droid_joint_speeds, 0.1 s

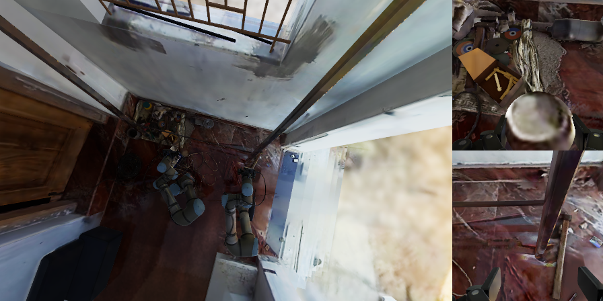R joints -73 -54 -110 -79 83 15, 375 -338 421, 48 0 -88, 1 -100 1, 88. L joints -36 -52 -146 -42 66 37, 387 395 215, 62 11 -78, 17 -98 0, 72. Camera 350 -162 1670, 11 3 -99, 25 -97 0

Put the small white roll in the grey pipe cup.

[0.00, 0.00, 0.00, 0.00, 0.00, 0.00, 0.00, 0.51, -0.39, 0.29, -0.05, -0.02, 0.23, 0.18]
